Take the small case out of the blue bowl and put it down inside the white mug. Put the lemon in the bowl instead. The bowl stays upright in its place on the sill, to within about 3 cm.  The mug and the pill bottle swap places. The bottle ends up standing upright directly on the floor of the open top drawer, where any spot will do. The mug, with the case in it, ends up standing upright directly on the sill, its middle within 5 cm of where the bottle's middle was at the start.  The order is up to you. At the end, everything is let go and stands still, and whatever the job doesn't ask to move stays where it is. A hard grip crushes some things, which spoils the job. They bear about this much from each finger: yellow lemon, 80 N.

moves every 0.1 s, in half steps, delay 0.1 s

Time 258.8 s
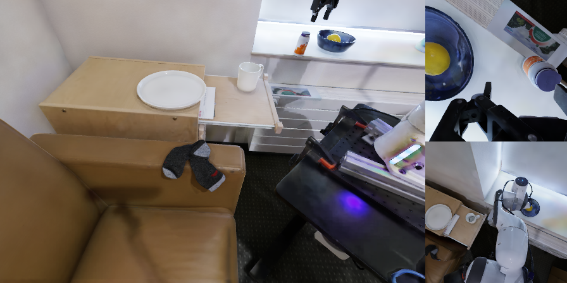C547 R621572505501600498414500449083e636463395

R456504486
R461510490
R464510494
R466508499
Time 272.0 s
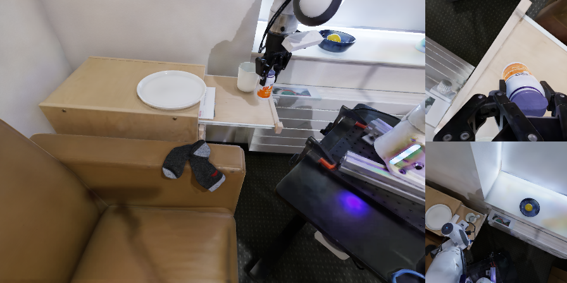C547 R553599412502600497414500449049e612446368

R479552513505502504490
R479548515
R476542516
R473536517
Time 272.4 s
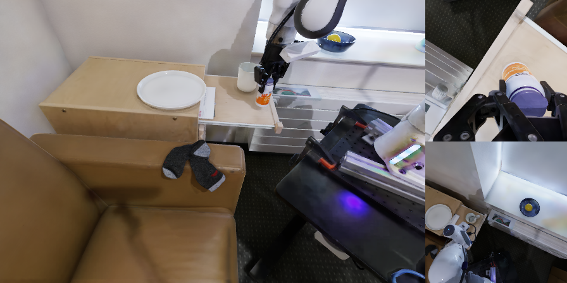C547 R554605411502600497414500449049e610449372

R473530519
R473528519
R473528519
R473528517
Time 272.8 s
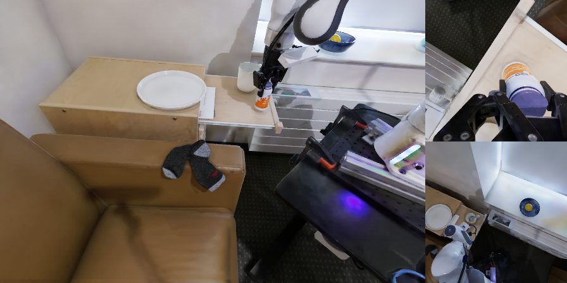C547 R553608411501600497414500450049e609451375

R475524518
R475518518
R477514519
R477510519
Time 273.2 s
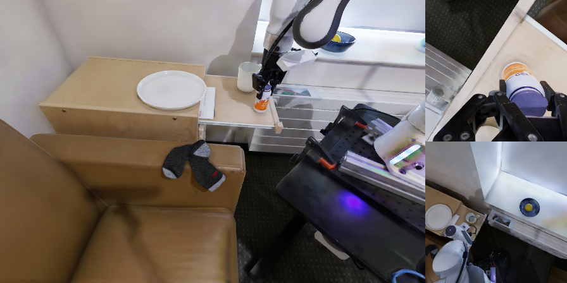C547 R553610411501600497414500450049e607452376

R477508519
R481508514
R487506510
R494504504
